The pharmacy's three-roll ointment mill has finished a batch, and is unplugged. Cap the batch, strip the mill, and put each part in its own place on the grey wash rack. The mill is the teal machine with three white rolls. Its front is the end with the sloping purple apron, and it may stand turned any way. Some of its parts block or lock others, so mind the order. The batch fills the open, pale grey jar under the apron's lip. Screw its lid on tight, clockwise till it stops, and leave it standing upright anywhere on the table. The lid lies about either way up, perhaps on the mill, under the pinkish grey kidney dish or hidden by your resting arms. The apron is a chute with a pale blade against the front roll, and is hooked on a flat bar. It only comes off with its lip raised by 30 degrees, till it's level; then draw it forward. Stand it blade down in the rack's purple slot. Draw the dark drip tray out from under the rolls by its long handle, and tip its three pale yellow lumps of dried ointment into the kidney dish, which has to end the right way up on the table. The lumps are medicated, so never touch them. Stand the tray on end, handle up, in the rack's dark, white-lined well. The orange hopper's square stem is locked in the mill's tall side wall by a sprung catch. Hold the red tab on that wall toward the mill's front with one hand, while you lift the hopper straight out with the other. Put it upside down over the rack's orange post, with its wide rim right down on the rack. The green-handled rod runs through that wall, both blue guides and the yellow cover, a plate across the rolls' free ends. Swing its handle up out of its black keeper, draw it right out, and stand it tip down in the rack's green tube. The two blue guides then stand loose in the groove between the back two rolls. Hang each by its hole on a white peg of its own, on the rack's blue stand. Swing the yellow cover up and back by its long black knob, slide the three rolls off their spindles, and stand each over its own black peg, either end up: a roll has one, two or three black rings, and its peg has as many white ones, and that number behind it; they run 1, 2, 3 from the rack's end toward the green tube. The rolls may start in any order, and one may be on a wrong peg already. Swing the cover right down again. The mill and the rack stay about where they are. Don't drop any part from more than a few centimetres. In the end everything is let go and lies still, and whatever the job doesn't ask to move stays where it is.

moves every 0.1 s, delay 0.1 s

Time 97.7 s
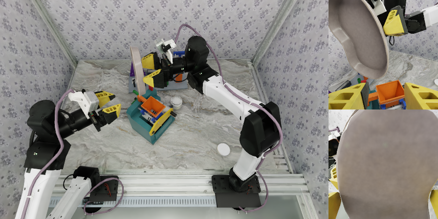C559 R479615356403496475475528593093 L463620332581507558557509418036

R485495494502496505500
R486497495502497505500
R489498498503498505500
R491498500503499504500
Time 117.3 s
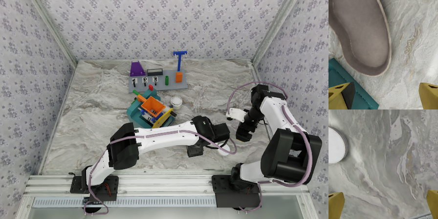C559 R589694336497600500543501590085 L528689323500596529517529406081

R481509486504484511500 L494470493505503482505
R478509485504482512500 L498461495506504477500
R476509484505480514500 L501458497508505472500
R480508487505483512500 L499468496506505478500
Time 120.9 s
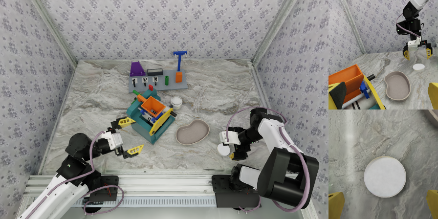C559 R573702320465594500498499600085 L477652318594497535535525410085

L499489498505500496500
L499491499504500497500
L500495500
hold
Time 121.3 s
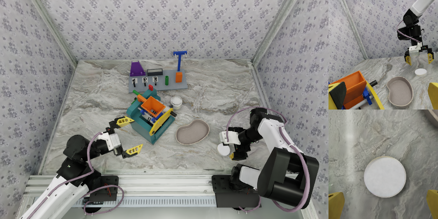C559 R573702320465594500498499600085 L477649317594492534535528411085

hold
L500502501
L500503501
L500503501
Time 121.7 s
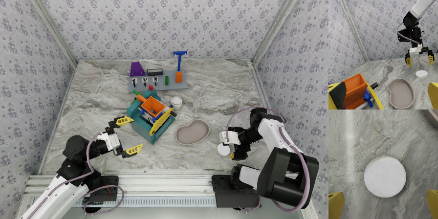C559 R573702319466594500498499600085 L477648317594491534535528411085

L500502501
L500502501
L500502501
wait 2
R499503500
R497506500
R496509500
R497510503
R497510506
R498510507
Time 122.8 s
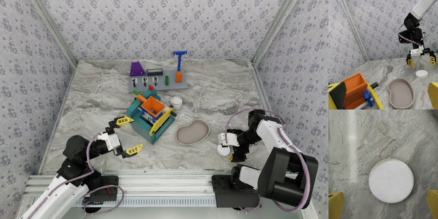C559 R572705318465594498499502600085 L477648317594491534535528411085

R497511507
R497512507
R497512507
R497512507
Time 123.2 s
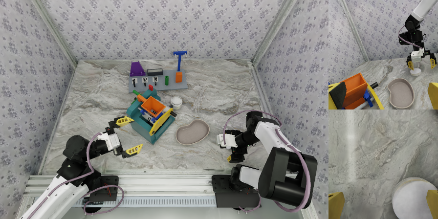C559 R571708318466594499499501600085 L477648317594491534535528411085

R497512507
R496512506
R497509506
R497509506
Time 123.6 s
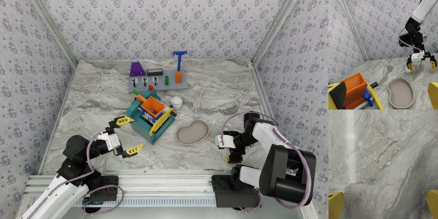C559 R570710318466594499499501600085 L477649317594492534535528411085

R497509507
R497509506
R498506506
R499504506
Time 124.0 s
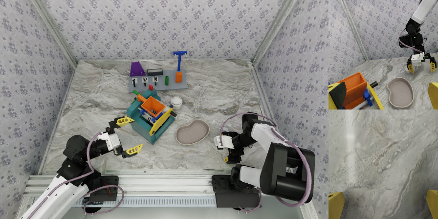C559 R570712318466594499499501600085 L477649317594492534535528411085

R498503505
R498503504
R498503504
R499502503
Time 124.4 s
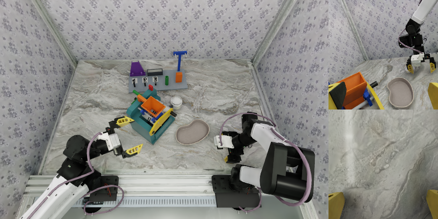C559 R570713319466594500499500600085 L477649317594492534535528411085

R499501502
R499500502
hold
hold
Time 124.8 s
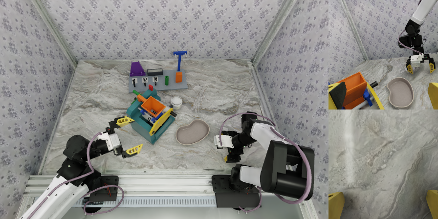C559 R570713320467594500499499600085 L477649317594492534535528411085

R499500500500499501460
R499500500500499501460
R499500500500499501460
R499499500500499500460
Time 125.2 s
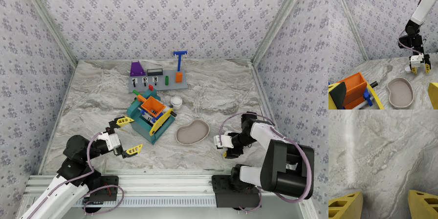C559 R570713319466594500499500600042 L477649317594492534535528411085

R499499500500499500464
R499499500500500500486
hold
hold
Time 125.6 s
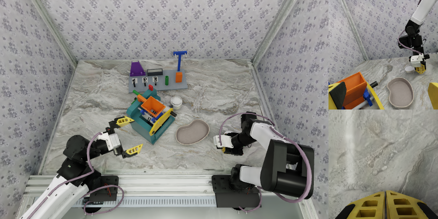C559 R569713319466594499498500600000 L477649317594492534535528411085

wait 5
R500488502500500500540
R500477503500500500540
R506471510501503500540
R512470514500506500540
R519478515498510500537
